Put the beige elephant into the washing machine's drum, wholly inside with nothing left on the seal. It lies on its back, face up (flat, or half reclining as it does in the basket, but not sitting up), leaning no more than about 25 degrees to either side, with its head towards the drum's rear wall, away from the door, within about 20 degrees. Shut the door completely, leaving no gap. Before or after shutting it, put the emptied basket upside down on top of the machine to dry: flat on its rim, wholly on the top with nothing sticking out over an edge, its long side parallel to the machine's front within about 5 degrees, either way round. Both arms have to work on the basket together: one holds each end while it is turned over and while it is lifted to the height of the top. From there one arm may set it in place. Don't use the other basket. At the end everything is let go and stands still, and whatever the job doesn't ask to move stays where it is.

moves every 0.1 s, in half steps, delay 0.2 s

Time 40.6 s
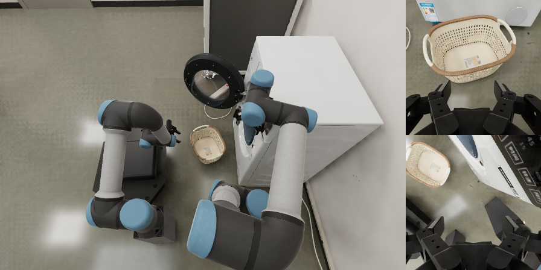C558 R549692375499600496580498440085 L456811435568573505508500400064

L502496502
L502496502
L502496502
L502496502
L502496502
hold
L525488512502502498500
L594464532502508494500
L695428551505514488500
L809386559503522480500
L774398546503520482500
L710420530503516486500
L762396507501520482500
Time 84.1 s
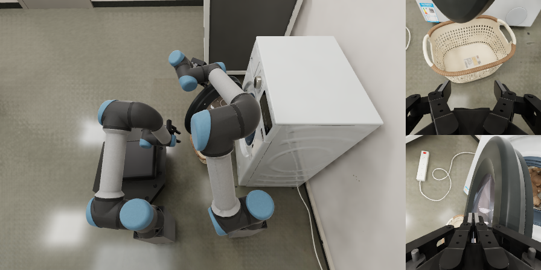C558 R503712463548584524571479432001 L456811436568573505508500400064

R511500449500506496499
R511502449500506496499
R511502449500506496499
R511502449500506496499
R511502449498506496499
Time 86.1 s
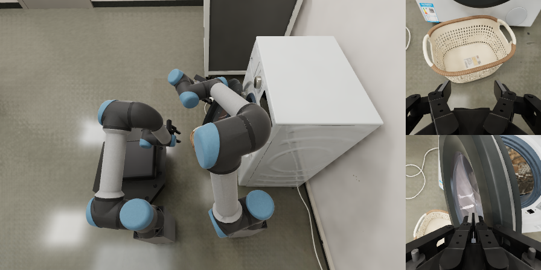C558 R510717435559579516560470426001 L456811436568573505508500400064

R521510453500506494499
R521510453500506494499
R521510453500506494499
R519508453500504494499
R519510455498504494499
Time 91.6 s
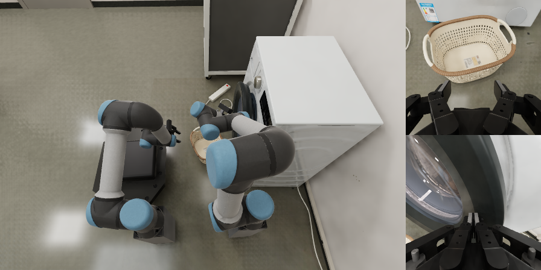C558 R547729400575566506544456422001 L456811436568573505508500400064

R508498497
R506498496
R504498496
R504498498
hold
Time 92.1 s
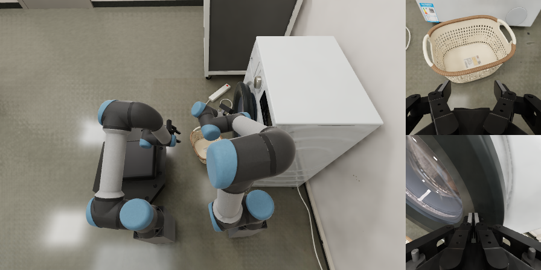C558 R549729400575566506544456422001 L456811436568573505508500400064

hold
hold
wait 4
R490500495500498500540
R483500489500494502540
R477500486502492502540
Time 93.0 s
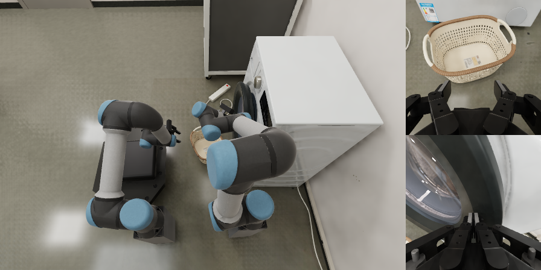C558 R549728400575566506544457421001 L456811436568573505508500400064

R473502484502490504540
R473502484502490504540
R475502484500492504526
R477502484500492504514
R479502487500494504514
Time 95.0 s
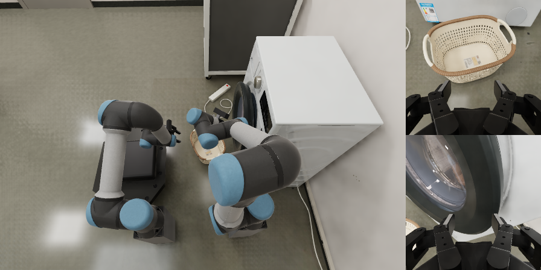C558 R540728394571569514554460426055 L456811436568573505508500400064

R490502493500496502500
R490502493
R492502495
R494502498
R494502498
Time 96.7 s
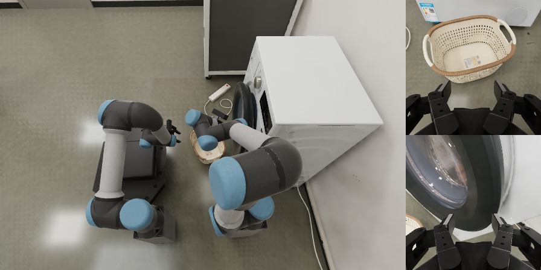C558 R538729393569570516556461427055 L456811436568573505508500400064

R448634565517510519500
R435672574520512523500
R425704575524514530500
R419730569526516532500
R418748557526518534500
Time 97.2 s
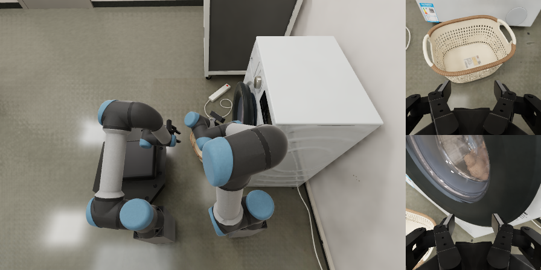C558 R532747401564575518556471422055 L456811436568573505508500400064

R437694540520514527500
R442700526520514527500
R445700512518514527500
R446710500520514529500
R449708489518514529500
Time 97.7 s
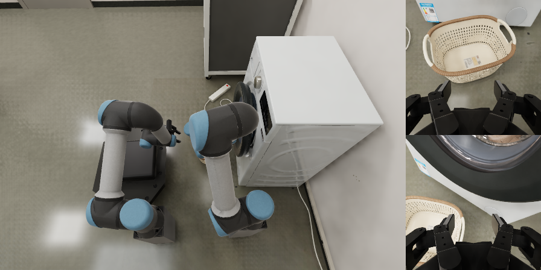C558 R521779408553582522552489415055 L456811436568573505508500400064

R457690481516514527500
R465660478514510523500
R475618480511508519500
R485578485507506513500
R491546491504504506500
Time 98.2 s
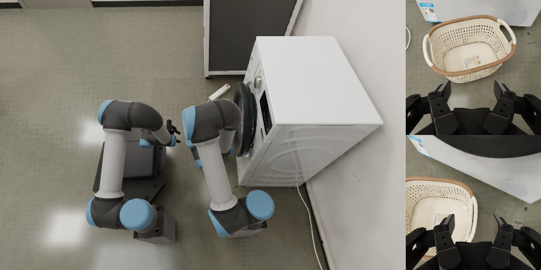C558 R514807406543586526547504412055 L456811436568573505508500400064

R496524496
R498512500
R498508502
R498504502
R500504502
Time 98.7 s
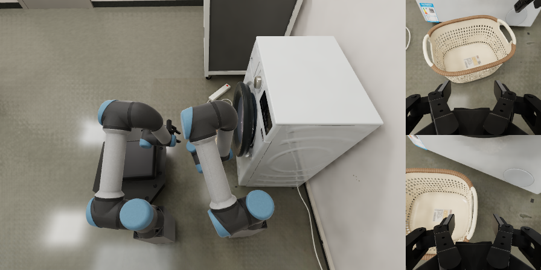C558 R513813405541587527545506411055 L456811436568573505508500400064

hold
hold
hold
R502506502502500502500
R510524505508502507500
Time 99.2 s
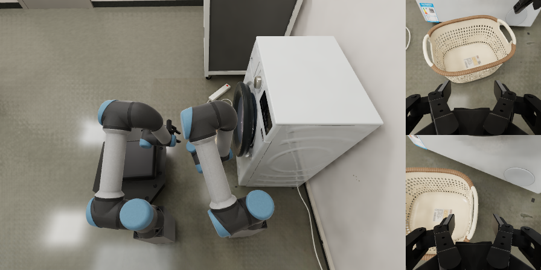C558 R513813405541587527545506411055 L456811436568573505508500400064

R518548507513506513500
R526570508519510519500
R534582504523512522500
R534580500523512522500
R530564498519510517500
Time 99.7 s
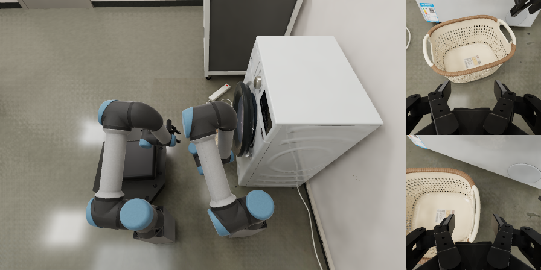C558 R515819406537588531542514410055 L456811436568573505508500400064

R520544497513508513500
R512526497507504509500
R508514499504502504500
R504506500
hold
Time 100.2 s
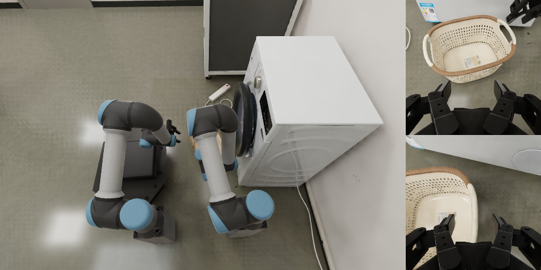C558 R519827406532587537537524410055 L456811436568573505508500400064

hold
hold
L504502506
L511512523494498502500
L521524547488496503500
L535542577478494505500
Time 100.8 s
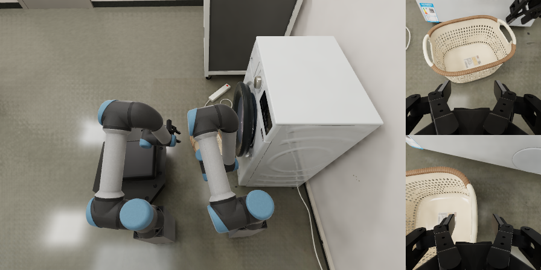C558 R519828406531587537537525410055 L456811436568573505508500400064

L549554602470490506500
L566564623463488510500
L579568638457486511500
L591568642453484515500
L599564641451484517500
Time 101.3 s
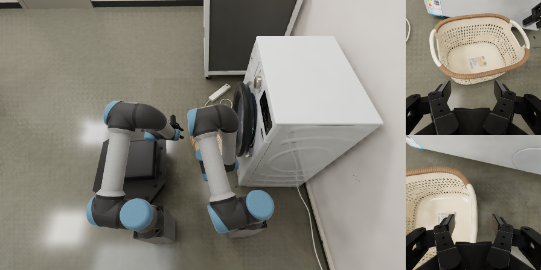C558 R519828406531588537537525410055 L462818450566575498513487402064

L603556631449484519500
L605546615451484519500
L602536597453484519500
L595528579457484519500
L584520560463486518500
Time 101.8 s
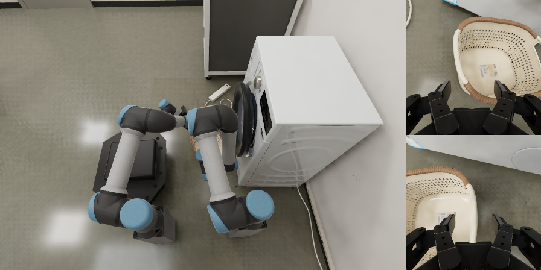C558 R519828406531588537537525410055 L477826471560578484523464410064

L569514543469490516500
L550510527477492513500
L533508514485496509500
L520506507492498505500
L510506501
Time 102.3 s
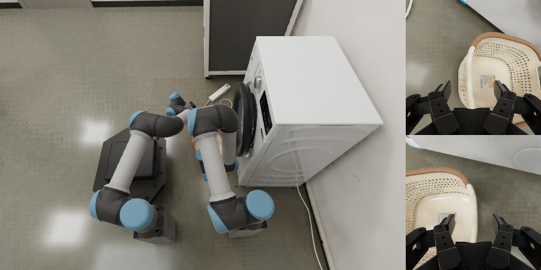C558 R519828406531588537537525410055 L488827479555579474532452418064

L506506498
L504506498
L502506498
L502506498
L500504498
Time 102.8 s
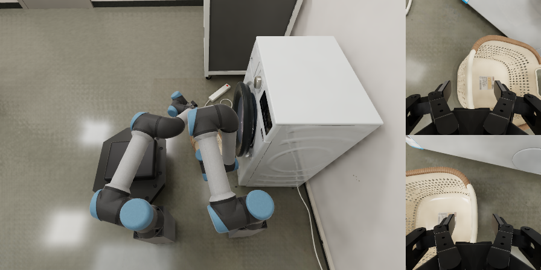C558 R519828406531587537537525410055 L489828480554580473533451419064

hold
hold
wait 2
R502508502 L502508498500500500491
R504516502 L506516496500500500491
R506522504 L508522495500500500491
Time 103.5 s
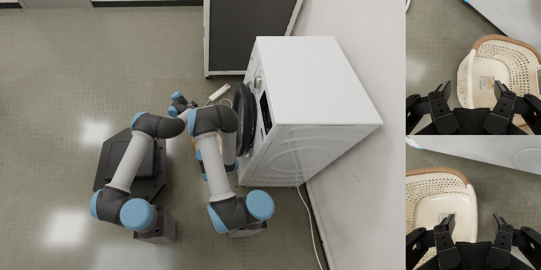C558 R519828406531587537537525410055 L489828479554580473533450419064

R506528506 L510524495
R506530506 L510524497
R506528506 L510522497
R506526504 L508520499
R506524504 L508518499
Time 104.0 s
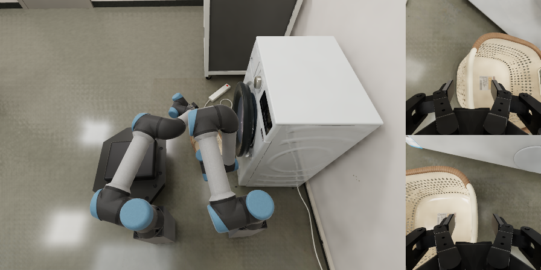C558 R520831407531587537537525410055 L490832478554580473533450420055

R506522502 L508516499
R506522502 L508514499
R506520502 L508512499
R504518502 L508512499
R504518502 L506510500
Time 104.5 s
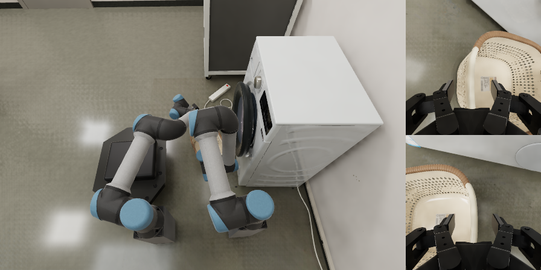C558 R520833408531587537537525410055 L491834478554580472533450420055

R504516502 L506508500
R504516502 L506508500
R504514500 L506506500
R504514500 L506506500
R504512500 L506506500
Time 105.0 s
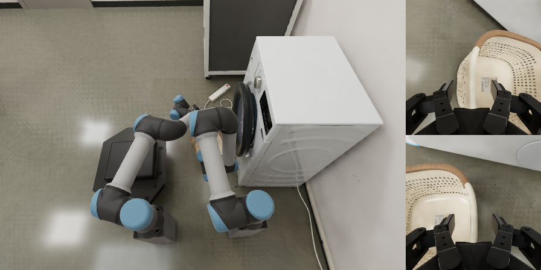C558 R521835408531587537537525410055 L492836477554580473533450420055

R502512500 L504506500
R502512500 L504506500
R502512500 L504506500
R504514500 L506506502
R504514502 L506506502
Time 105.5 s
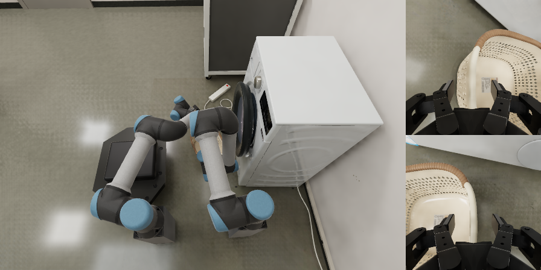C558 R521836408531587537537525410055 L492837477554580473533450420055

R504514502 L506506502
R502512500 L504504500
R502510500 L504502500
R502508498
R502506498
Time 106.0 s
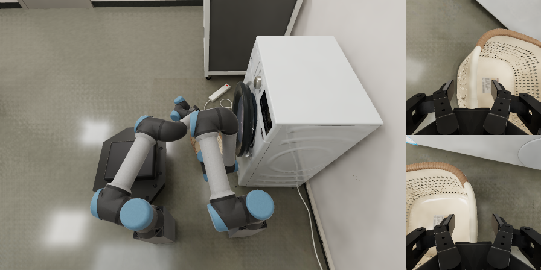C558 R521837409531587537537525410055 L493838477554580473533450420055

R502506498
R502504498
hold
hold
hold
hold
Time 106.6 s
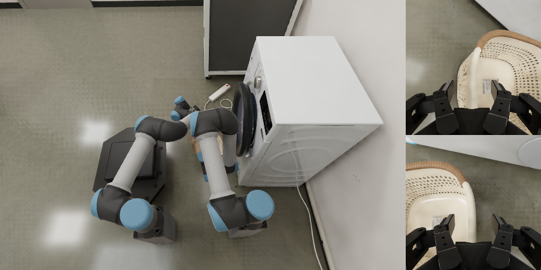C558 R521838409531588537537525410055 L493838477554580473533451419055

hold
R500500502500500500460 L500502500500500500460
R498500502500500500460 L500500500500500500460
R498500502500500500460 L500500500500500500460
hold
R500500500500500500460 L500500500500500500460
R500500500500500500473 L500500500500500500473
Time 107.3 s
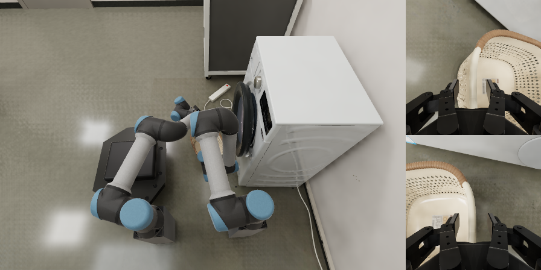C558 R521838409531588537537525410027 L493838477554580473533450419027

R500500500500500500485 L500500500500500500485
R500500500500500500485 L498500502500500500485
R500500496500500500488 L496500502500498500489
R500500496500500500488 L496500502500498500489
R500500496500500500488 L496500502500498500489
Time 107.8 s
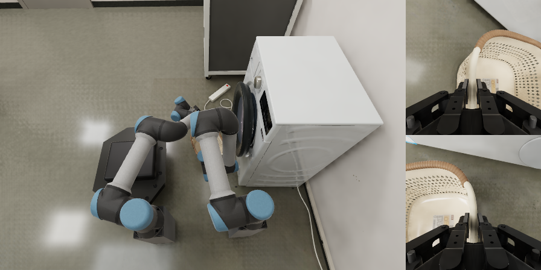C558 R521838409531587537537525410012 L494838477554579473532450420011

hold
L496500502
L496500502
L496500502
L496500502
L496500502
L496500502
L496500502
L496500502
L496500502
L496500502
L496500502
L496500502
L496500502
L496500502
L496500502
L496500502
R502490496 L490490497
R503478492500496500490 L487482491500496500490
R503466490500494498490 L483472487500494500490
R501458492500492498490 L479464485500492500490
R500452494500492498490 L477456484500490500490
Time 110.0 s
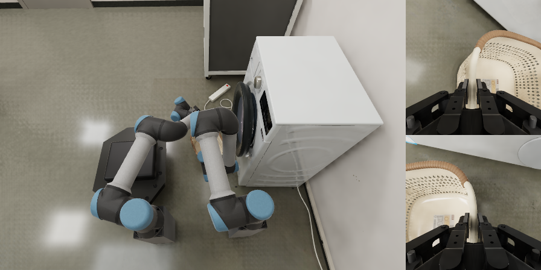C558 R521837408531587537538525411012 L493838476555579473533450420011

R500448494500492498490 L477452484498490498490
R500446496502492498490 L475450484498490498490
R500448496502492498490 L477452486498490498490
R500448498502492498490 L477452486498490498490
R500448498502492498490 L479450487500490498490
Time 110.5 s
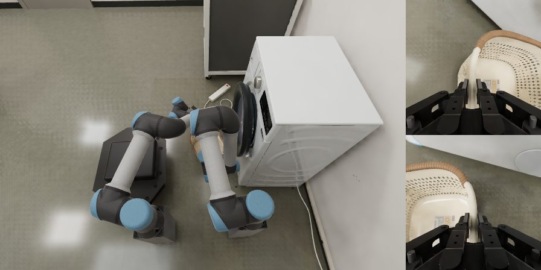C558 R522830406530587538542524412012 L491833472556579474536449422011

R500446498502492498490 L479450487500490498490
R500446498502492498490 L479450487500490498490
R500444498502492500490 L477450486500490498490
R500444498502492500490 L477450484498490498490
R500444498502492500490 L477450484498490498490
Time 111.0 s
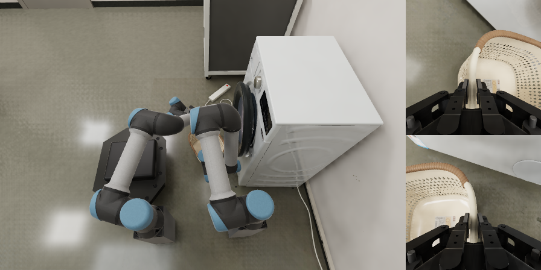C558 R522823404530587539545523414012 L488827469558578476540448425011

R500446498502492498490 L479450487498490498490
R502446498502492498490 L479450487498490498490
R502446498502492498490 L479450485500490496490
R502446498502490498490 L479450485500488496490
R502446498502490498490 L479450485500488496490
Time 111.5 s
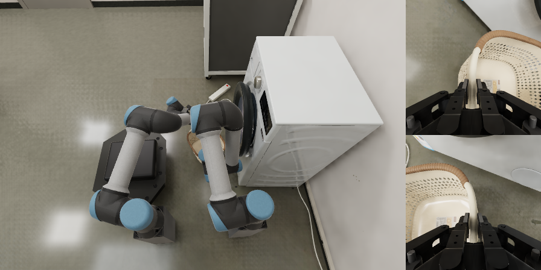C558 R522816403529587540549523416012 L485822466560577478543446427011

R502446498502490500490 L479450485500488498490
R500446500502492500490 L479448485498490498490
R500446500502492500490 L479448485498490498490
R500446500502492500490 L479450485498490498490
R502446500502492498490 L479450485498490498490
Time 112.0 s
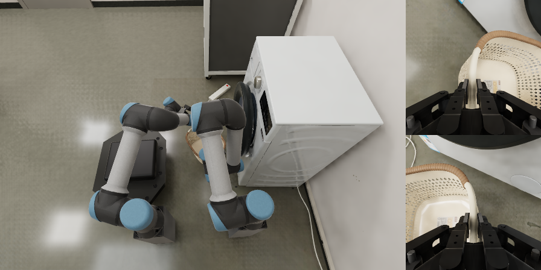C558 R522809402527587542553522418012 L482816463562576480546445430011

R502446498500492498490 L481450485498490496490
R502446498500492498490 L481450483500490496490
R502446498500490498490 L481450483500490496490
R502446498500490500490 L481450483500490496490
R502446500502490500490 L481450483498488498490
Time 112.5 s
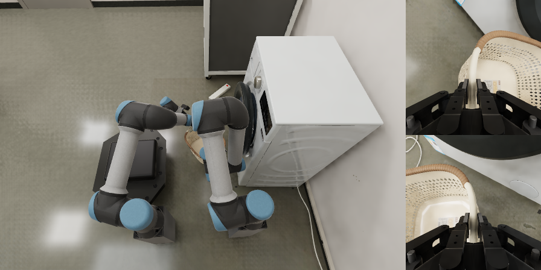C558 R522802400526587542557521421011 L480810459564575482548443433011

R502446500502490500490 L481450483498488498490
R502448500502492500490 L481450483498490498490
R502448500502492500490 L481450483498490498490
R502446500500492498490 L481450483500490496490
R502446500500490498490 L481450483500490496490
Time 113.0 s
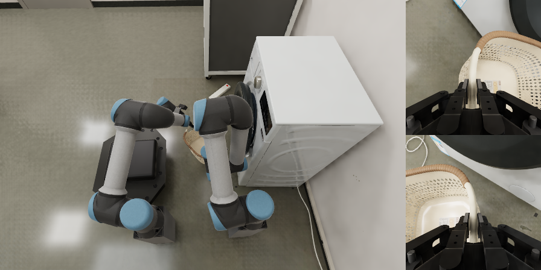C558 R523794399524587544561521424011 L477804456565574485551442436011

R502446500500490498490 L481450481500488496490
R502446500502490500490 L481450481498488496490
R502446500502490500490 L483450481498488496490
R502446500502490500490 L483450481498488496490
R502446500502490500490 L483450483498490498490
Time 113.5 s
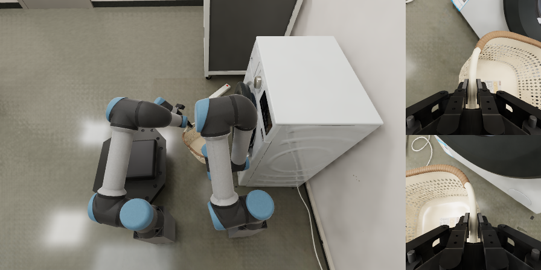C558 R523787399523587544565520427011 L475798453567573488554441440011

R504446500502490500490 L483450481498490498490
R504446500500490500490 L483450481498490498490
R504446500500490500490 L483450481500488496490
R504446502500490500490 L483450481500488496490
R504446502502490500490 L483450481500488496490
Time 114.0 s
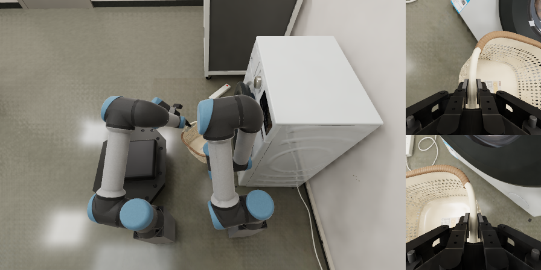C558 R523780398521587545569520430011 L473792449568572490556439444011

R504446502502490500490 L483450481498488496490
R504446500502490500490 L483450479498488496490
R504448500502490500490 L485450481498490496490
R504448500500490500490 L485450479498488496490
R504448502500490500490 L485450479498488496490
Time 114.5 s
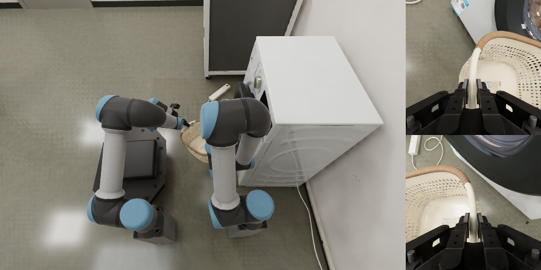C558 R524772397518587546572520434011 L471786446570571494558438448011

R504446502500490500490 L485450479498488496490
R504446502500490500490 L485450479500488496490
R504446502500488500490 L485450479500488496490
R504446502500488500490 L485450479500488496490
R504446502500488500490 L487450479498488496490
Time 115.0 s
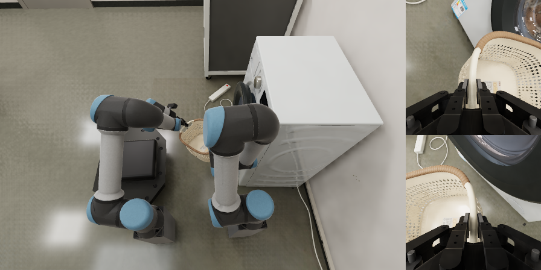C558 R524765397516587546576519438011 L469780442572570497560436452011

R504448502500488502490 L487452479498488496490
R504448504500488502490 L487452479498488496490
R504448504500488502490 L487450479498488496490
R504446504500488502490 L487450479498488496490
R504446504500488502490 L489450479498488494490
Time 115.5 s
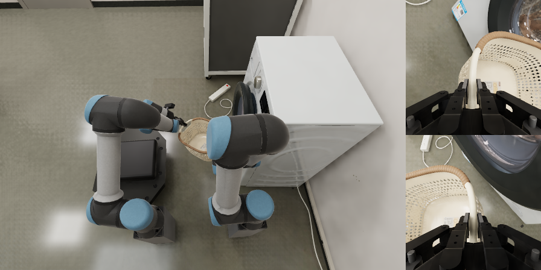C558 R525758397513588547580519443011 L467774438573568500562435456011

R504446504500488502490 L489450477498488494490
R504446504498488502490 L489450477498488494490
R504444504498488502490 L489450477498488494490
R504446504498488502490 L489450479498488496490
R504446506500488502490 L489450479498488494490
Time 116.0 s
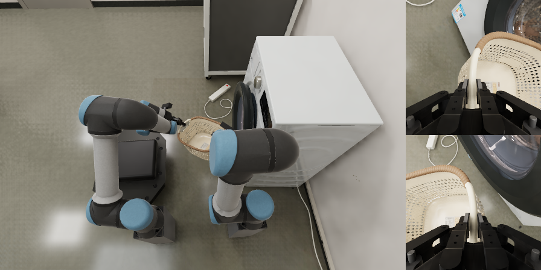C558 R526751396509588546583519447011 L466768435574567504563432461011

R506446506500488502490 L489450479498488494490
R505444508500488502490 L491450477498488494490
R505444508498488502490 L491450477498488494490
R503444508498486502490 L491450477498488494490
R504442506498486502490 L491450477498488494490
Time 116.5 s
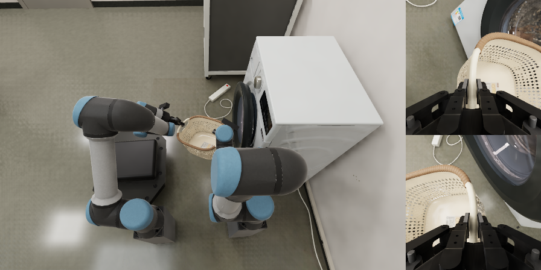C558 R526743396506589545586519452011 L465762431576565507563430466011

R504442506498486502490 L491450477498488494490
R504444506498488502490 L491452477498488494490
R504444506498488504490 L491452477498488494490
R504444506498486504490 L491452477498488494490
R503444508498486504490 L493452478498488494490
